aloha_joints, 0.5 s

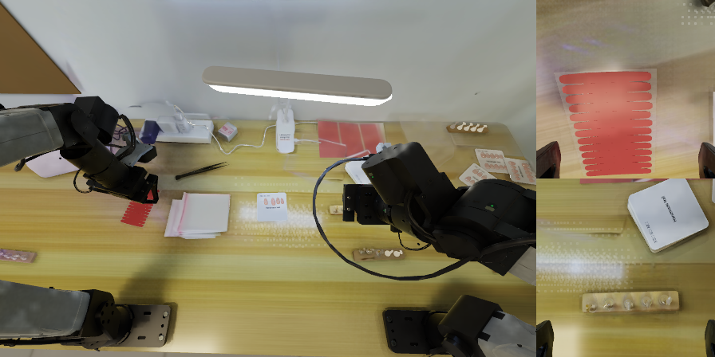R joints 40 66 42 -40 19 35, 235 -185 112, 53 1 -85, 1 -100 -1, 93. L joints 5 94 57 -54 2 20, 265 329 47, -2 -4 -100, -25 -97 4, 84. Camera 41 12 558, 47 2 -88, 2 -100 -1
[0.093, 1.647, 0.994, -0.944, 0.033, 0.346, 0.85, 0.700, 1.149, 0.727, -0.704, 0.336, 0.613, 0.95]

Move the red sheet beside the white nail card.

[0.132, 1.593, 0.967, -0.953, 0.007, 0.331, 0.85, 0.621, 1.101, 0.712, -0.738, 0.271, 0.522, 0.95]
